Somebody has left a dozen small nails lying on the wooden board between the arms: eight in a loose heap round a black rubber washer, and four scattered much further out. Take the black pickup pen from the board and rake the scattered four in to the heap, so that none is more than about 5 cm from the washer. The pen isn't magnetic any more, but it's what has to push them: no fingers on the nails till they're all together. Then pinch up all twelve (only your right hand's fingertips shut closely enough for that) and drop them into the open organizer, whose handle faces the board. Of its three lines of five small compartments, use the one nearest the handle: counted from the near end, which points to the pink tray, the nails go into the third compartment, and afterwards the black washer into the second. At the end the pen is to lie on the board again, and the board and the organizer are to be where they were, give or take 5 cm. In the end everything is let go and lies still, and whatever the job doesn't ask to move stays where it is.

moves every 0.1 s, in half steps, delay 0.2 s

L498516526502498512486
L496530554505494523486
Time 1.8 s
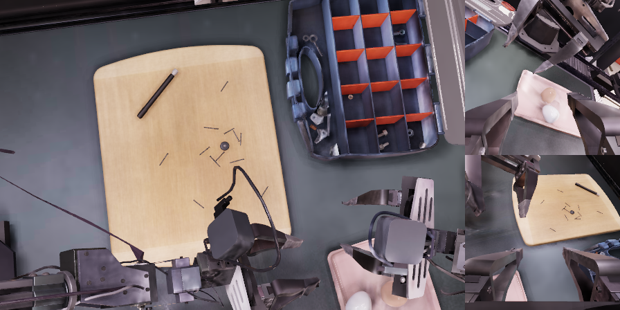C581 R538688257427566516490513401054 L526685244594533511472551581054

L500524557505494521492
L498520564503492521500
L496524566504494525500
L497516558505496519500
L491514561503496521500
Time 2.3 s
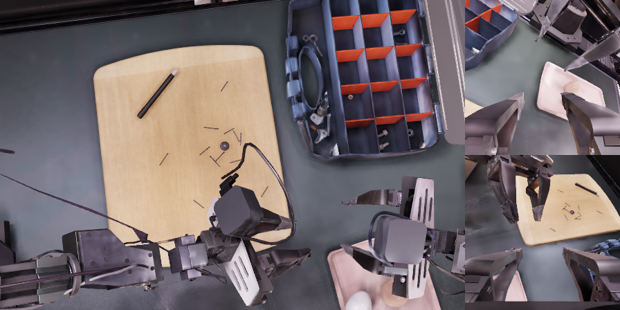C581 R538688257427566516490513401054 L524693255585550516459544580041

L486520567502494525500
L487514559503494521500
L481514560503494523500
L479514562502496525500
L482510556501496520500
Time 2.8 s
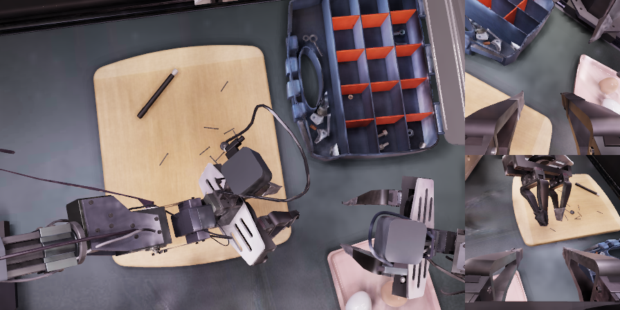C581 R538688257427566516490513401054 L519699267574565519449535579041

L475510557499494522500
L467510560496494524500
L467508560498494524500
L460504563496492524500
L455502560496492526500
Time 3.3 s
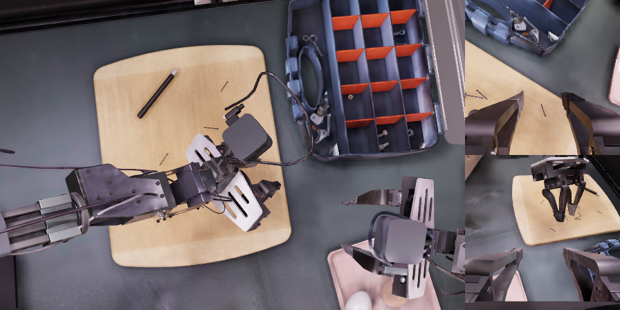C581 R538688257427566516490513401054 L511704279558579521440524576041

L455500556494494523500
L453492556494494523500
L445490554494494525500
L448488551494494523500
L444486550492494523500
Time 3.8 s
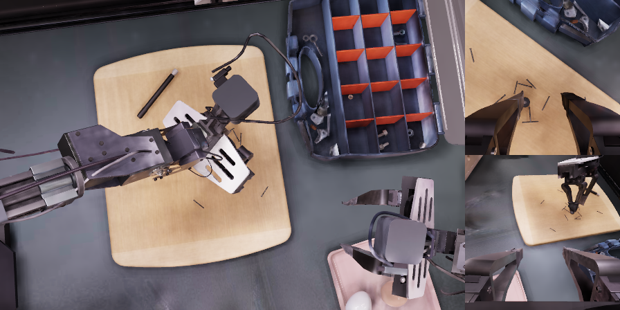C581 R538688257427566516490513401054 L499706290539590519431514571041

L440486548491494523500
L443488544491494523500
L437488541491494523500
L436488537489494523500
L440488536489494521500
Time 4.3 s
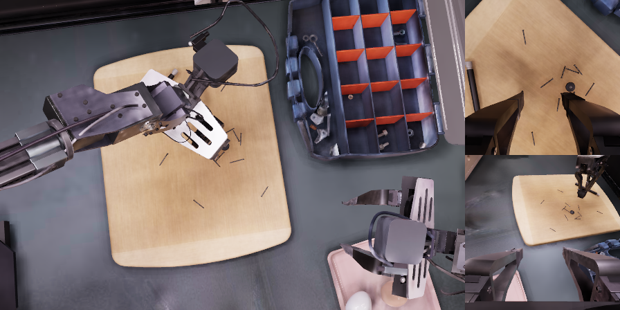C581 R538688257427566516490513401054 L485706298519597513426506567041

L462488527494496511500
L469488520495496509500
L471488518495498509500
L473488518495498507500
L477488519497496506500
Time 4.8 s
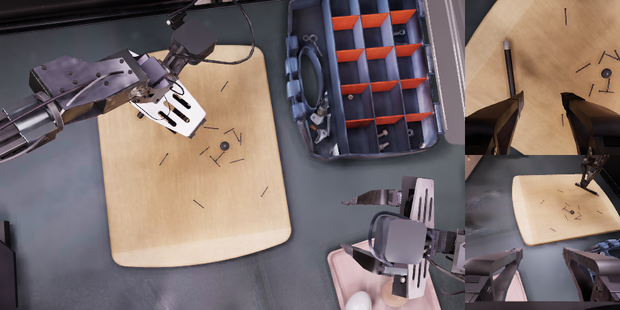C581 R538688257427566516490513401054 L474706302506600505423501564041

L482488515497498504500
L486490512497498504500
L488490512497498504500
L490490515497498504500
L488490512
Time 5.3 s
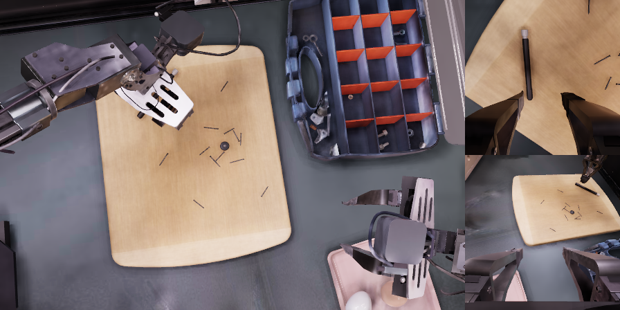C581 R538688257427566516490513401054 L469706304501600501422500562041

L492488513500500502500
L497490510
L501490508
L505488509
L505488509
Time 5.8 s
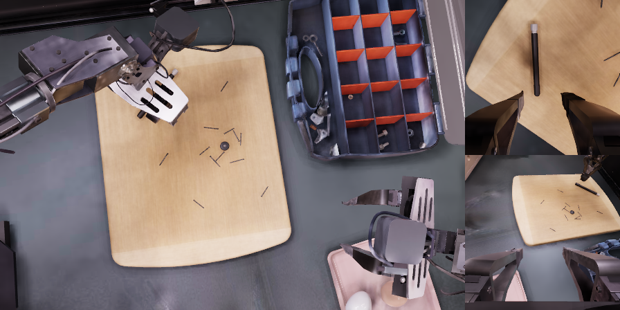C581 R538688257427566516490513401054 L467706305498600499422499562041

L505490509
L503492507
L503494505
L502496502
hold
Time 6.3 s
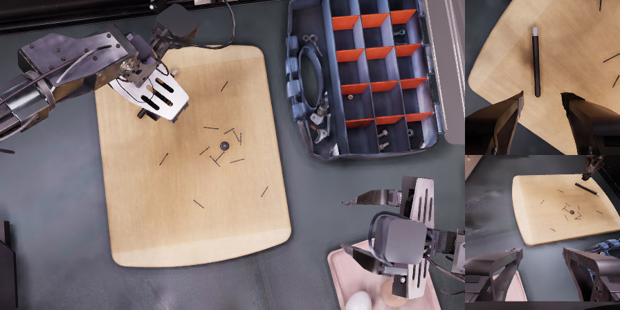C581 R538688257427566516490513401054 L467705306499600500422499562041

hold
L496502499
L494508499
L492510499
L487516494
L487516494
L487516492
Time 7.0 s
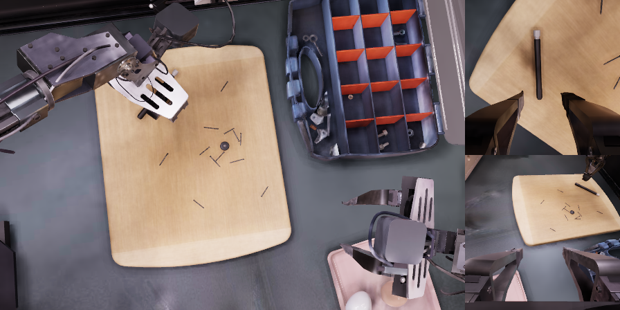C581 R538688257427566516490513401054 L467706306499600501422499562041

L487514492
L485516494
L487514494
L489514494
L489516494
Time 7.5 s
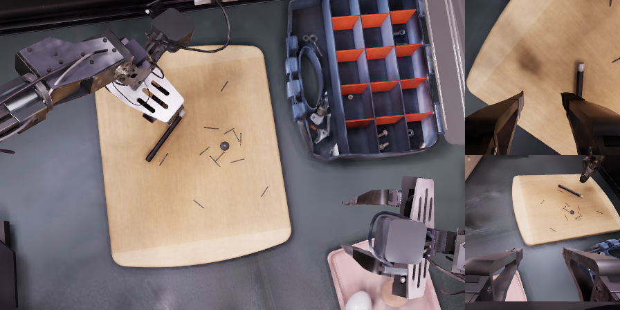C581 R538688257427566516490513401054 L465709306499600501422499562041

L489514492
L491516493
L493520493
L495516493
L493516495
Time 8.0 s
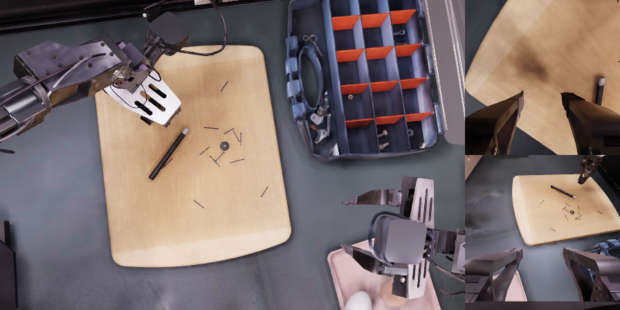C581 R538688257427566516490513401054 L464711305500600501422499562041

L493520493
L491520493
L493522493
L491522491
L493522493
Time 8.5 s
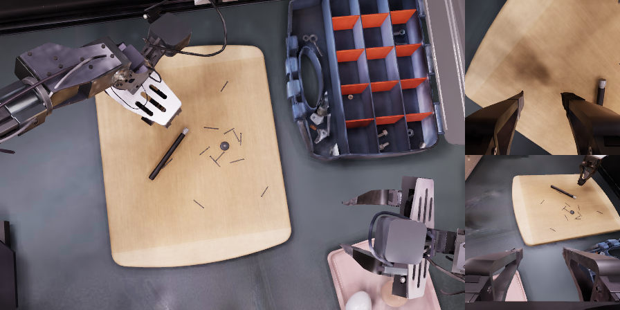C581 R538688257427566516490513401054 L464712306500600502422499562041

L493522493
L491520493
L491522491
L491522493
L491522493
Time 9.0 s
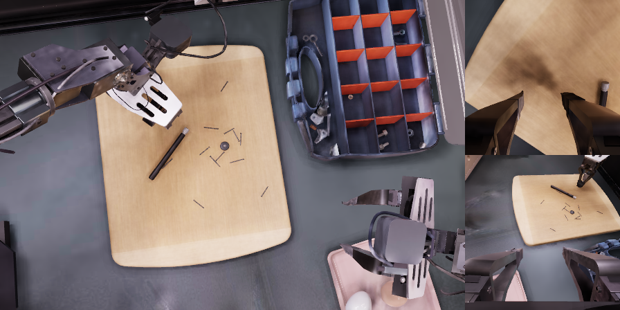C581 R538688257427566516490513401054 L464714306500600502422499562041

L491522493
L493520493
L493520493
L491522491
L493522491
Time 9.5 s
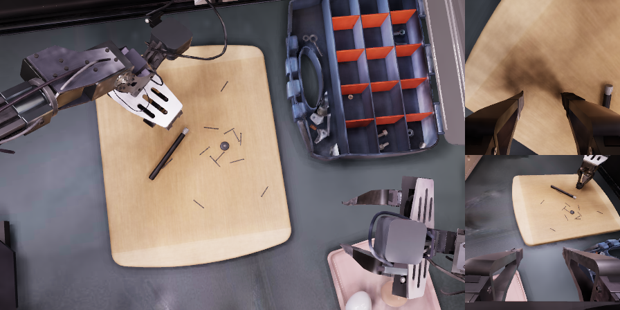C581 R538688257427566516490513401054 L465716306500600502422499562041

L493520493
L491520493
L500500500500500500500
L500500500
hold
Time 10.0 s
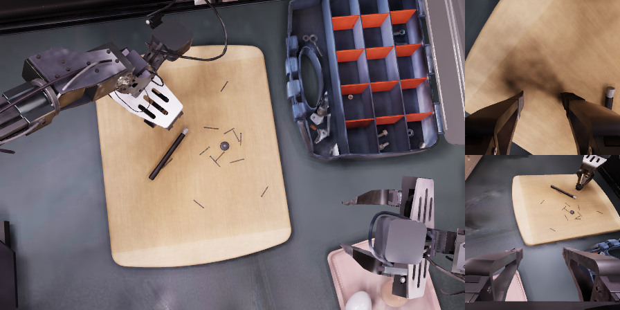C581 R538688257427566516490513401054 L465717306500600502422499562041

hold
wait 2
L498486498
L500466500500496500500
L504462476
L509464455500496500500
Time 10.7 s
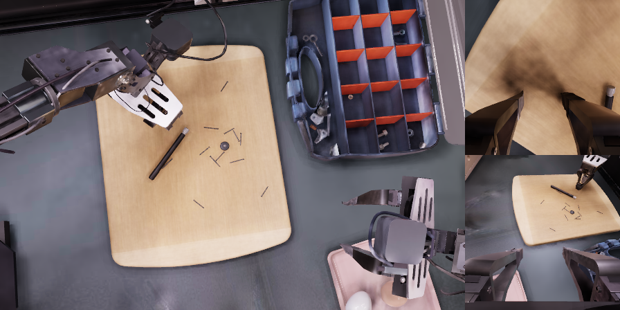C581 R538688257427566516490513401054 L464716306499600501422499562041

L511478429500496500500
L511490411
L509496414
L508498418500500500500
L505498424
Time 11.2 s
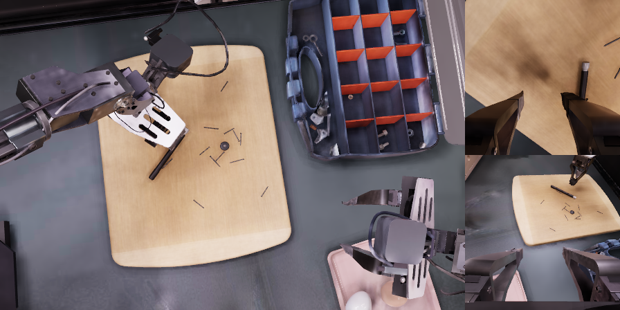C581 R538688257427566516490513401054 L466711293499600501420499560041

L502500432500498502500
L503500442
L499502464
L498510471
L497516477
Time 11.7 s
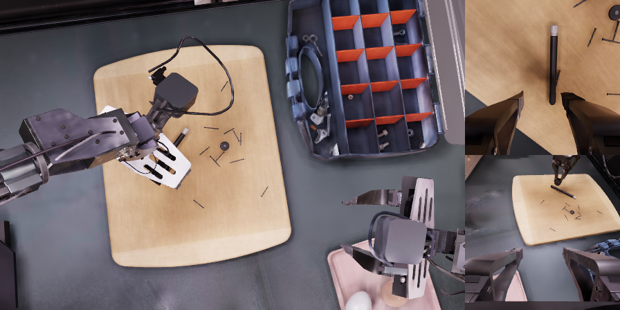C581 R538688257427566516490513401054 L468711281499600501419499559041

L498520475
L497516479
L494516485
L493520491
L493524491
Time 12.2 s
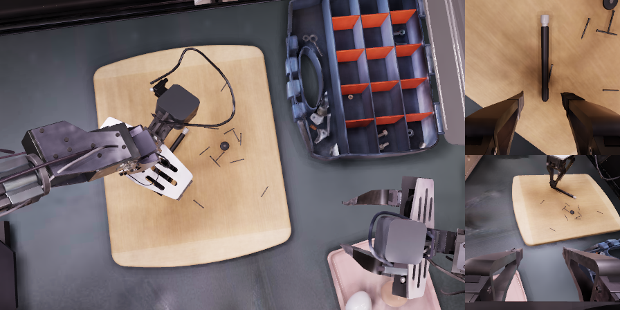C581 R538688257427566516490513401054 L468712279500600502419499558041

L493528491
L493526491
L493520491
L493514491
L491512491
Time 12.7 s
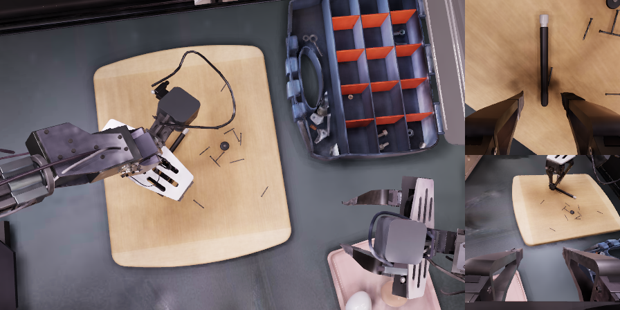C581 R538688257427566516490513401054 L469715279501600502419499559041

L492512489
L493510491
L495508491
L497504493
L499502496
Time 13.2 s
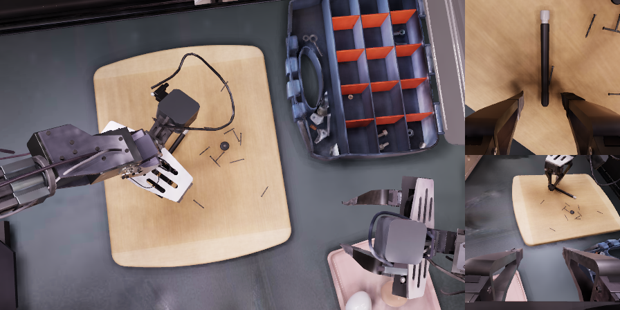C581 R538688257427566516490513401054 L468716278499600501419499558041

hold
hold
hold
L500504502500498498483
L500510502503498496483
L500508500502498498466
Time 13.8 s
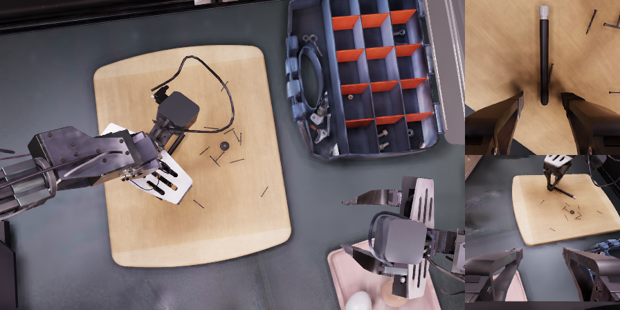C581 R538688257427566516490513401054 L468717278499600501419499558033

L498506500500500500474
L496506497500502502488
L496506497500500502493
L496506497500500502493
L496506499500500502493
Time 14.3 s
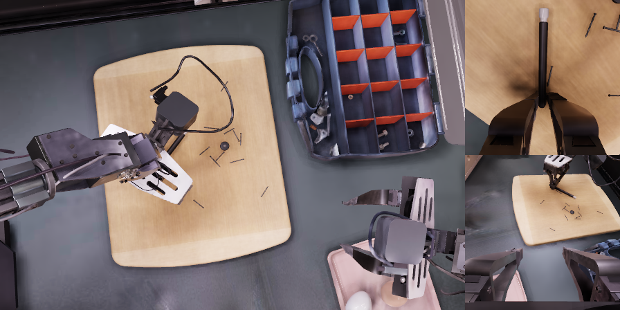C581 R538688257427566516490513401054 L468717278501600503418499558007

L496506497
L496506499
L496506499
L496506499
L496506499
L496506497
L496504499
L496504499
R512498528503506494500 L496482499498512502493
R522498558505514491500 L496458499498524502493
R529496579506520489500 L500436502500530500493
R537498576504522484500 L511436520501530496493
R546502572503520480500 L515448535501530496493
R550502568501518480500 L518458543501528496493
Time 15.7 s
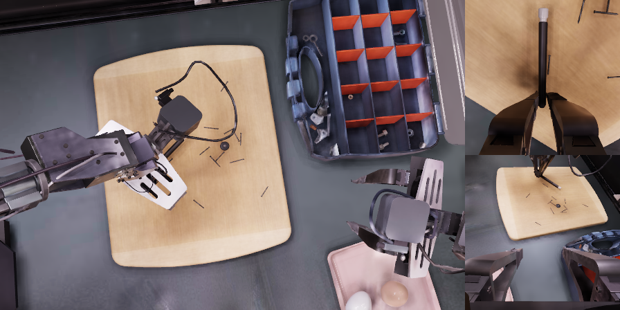C581 R543687268434571525483518403054 L467711277498600501430498571007

R558504557495516479500 L517470559501528496493
R566506548489514476500 L520482570500530498493
R566506542487512476500 L520490572500528498493
R571506525481506477500 L523492578500530498493
R574502507475500480500 L525490587500532498493
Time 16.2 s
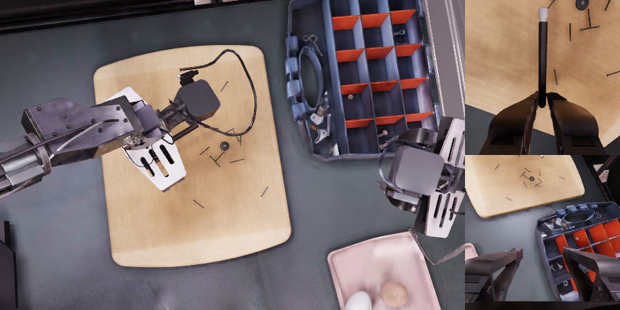C581 R556688281451582530477521405054 L470707288499600501450498586007

R559502499478498485500 L522490572500526498493
R545498482475494490500 L520488572500526498493
R539492469472486496500 L523488578501532496493
R531490470476488498500 L520488572501528496493
R517494482484496500500 L519488574501528496493
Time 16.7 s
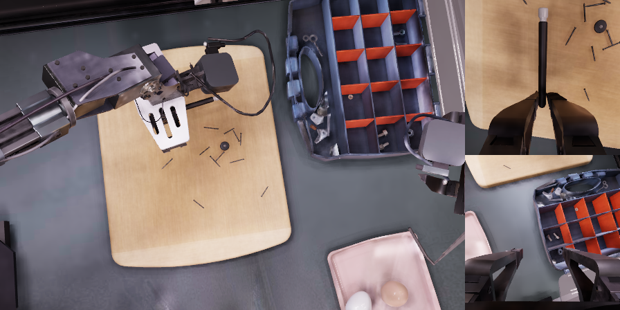C581 R570688280460591513486507401054 L475707303498600501474499596007

R504500488492498499500 L522488580500532498493
R499502496 L522486572501526496493
L518494565501522496493
L517500561503522496493
L512498542503516496493
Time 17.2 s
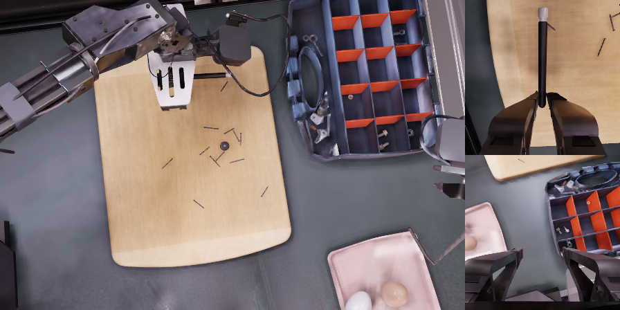C581 R572687278460591506488501401054 L478708317498600500496500600007

L506506525503506496493
L504514515
L506518511
L500508510
L497510506
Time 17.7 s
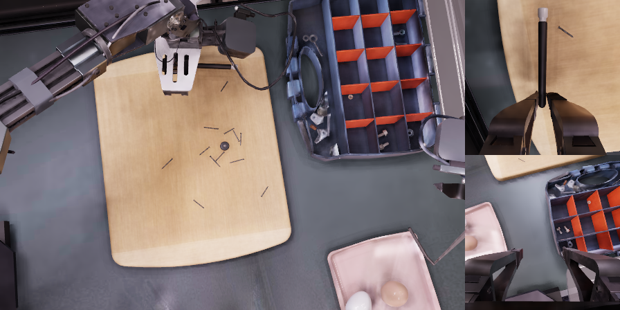C581 R572688278460592506488501401054 L480712322499600501502499600007

L499508506
L499508508
L499508506
L499508506
L497508506
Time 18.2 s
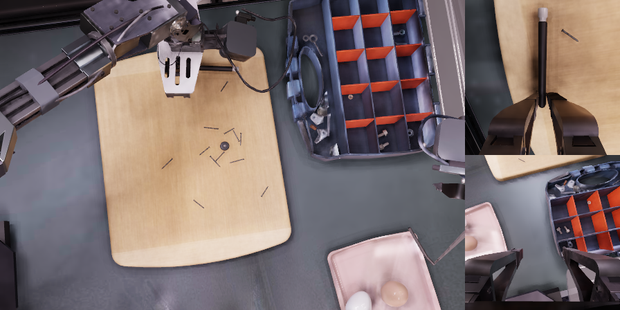C581 R572688278460591506488501401054 L480716322499600501502499600007

L497506506
L497502504
L495500505
L495502505
L495502505
L495502505
L495502505
L495502503
L495502505
L495502491
L495500477
L497496467
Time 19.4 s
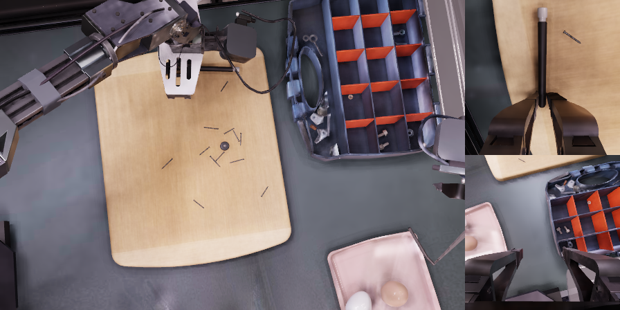C581 R572688278460591506488501401054 L481717322500600502502498600007

L496496457
L499496453
L503492452
L503494452
L505494450
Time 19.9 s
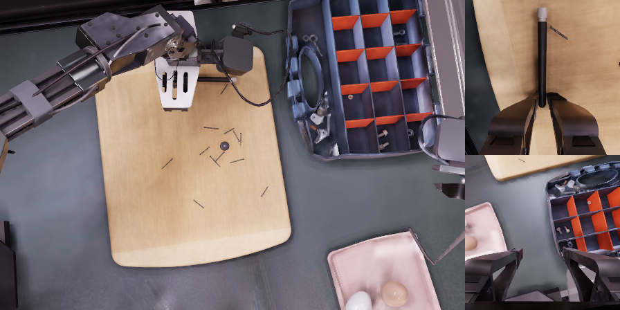C581 R572688278460591506488501401054 L479717316500600502502498600007

L505494450498502502493
L505494450
L505496452
L504500458
L505502464
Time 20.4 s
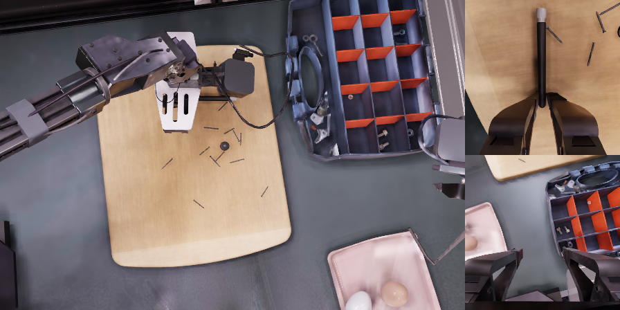C581 R572688278460591506488501401054 L480717308498600502502498600007

L504504472
L504504472
L502504470
L503502464
L503500464
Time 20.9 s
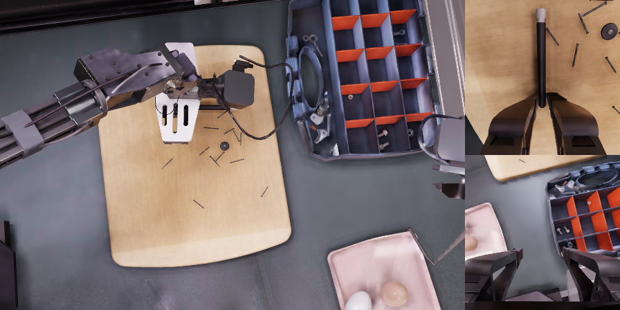C581 R572688278460591506488501401054 L480717305499600503502497600007

L505500468
L504500474
L505498481
L503498482
L502498484
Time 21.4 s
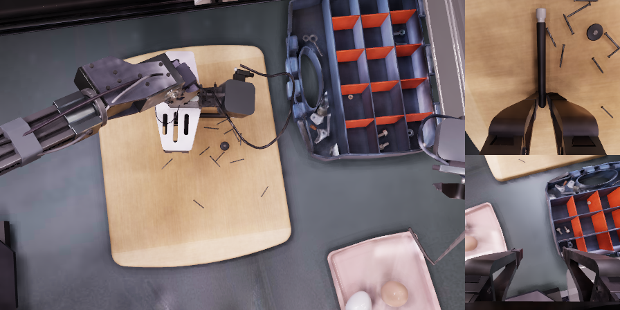C581 R572688278460591506488501401054 L480717302499600503502497600007

L500500500500500500493
L500500500
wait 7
L500490500500514500493
L500484500500530500493
L501476504500540500493
L505466509500542498493
L500462510501542496493
L497462510503542494493
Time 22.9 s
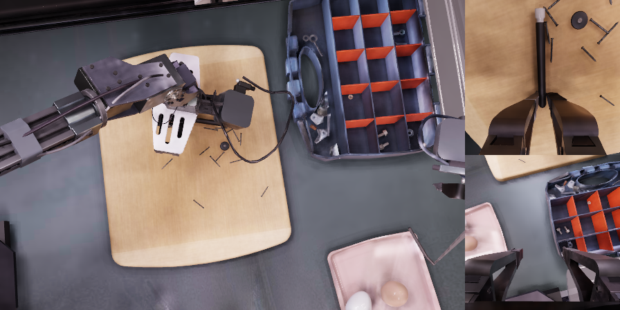C581 R572688278460591506488501401054 L478717301496600501524500597007

L483464504503540492493
L464472495503540494493
L457478491503540496493
L453480491503538496493
L451484491503538496493
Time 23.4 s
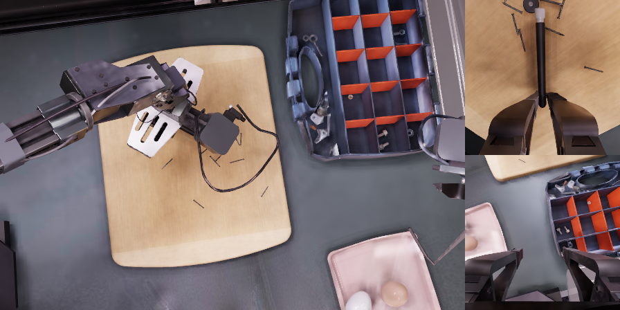C581 R572688278460591506488501401054 L473714298497600501555501583007

L449484490503538496493
L451484491503540496493
L453486491503538496493
L468488497503524496493
L476496500503518496493
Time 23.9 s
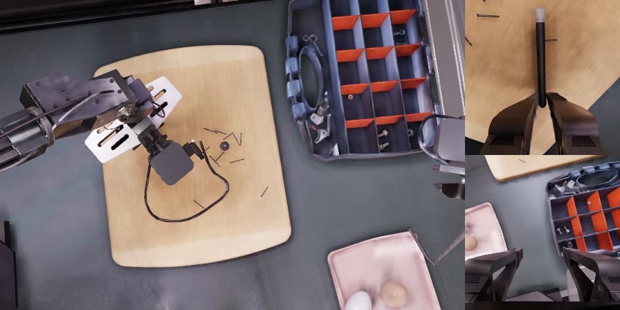C581 R572688278460591506488501401054 L463712293497600501579501561007

L478500501501518496493
L478502501501516496493
L489504506503508496493
L495508505
L497510508
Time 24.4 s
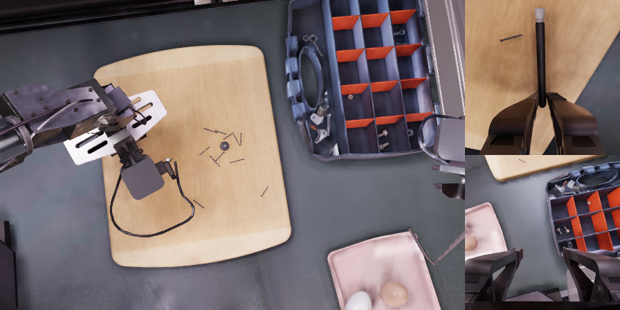C581 R572688278460591506488501401054 L458714291498600501587501550007

L499512508
L497516506
L497516506
L497510506
L497506508
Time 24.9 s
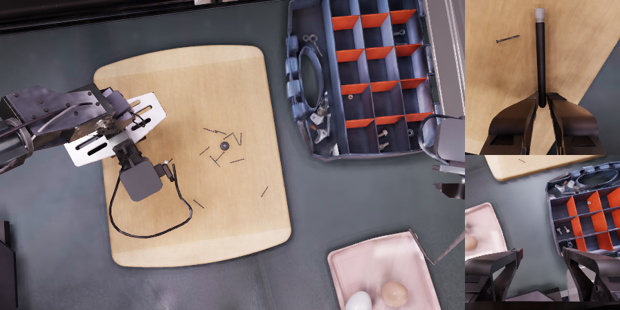C581 R572688278460591506488501401054 L458716291499600502587500550007

L497502508
L497502506
L497500506
L497502506
L497500506
L497500504
hold
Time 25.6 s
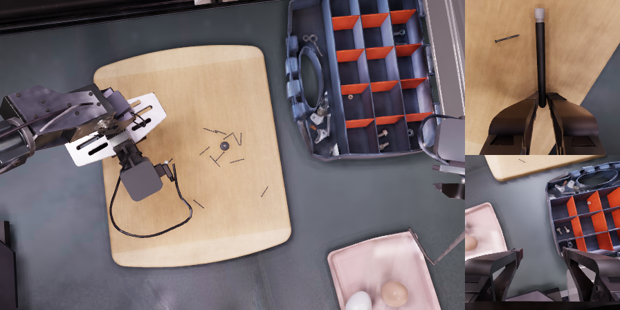C581 R572688278460591506488501401054 L458717292499600502587500550007

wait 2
L511500510
L524500516
L533502523
L537500524
L541502522
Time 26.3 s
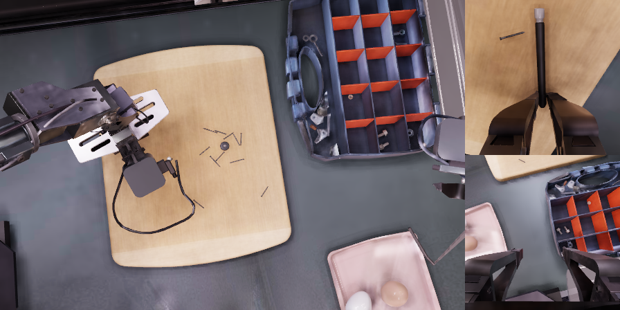C581 R572688278460591506488501401054 L460717294499600502587500550007

L539506522
L542508518
L540506518
L540504518
L542502516
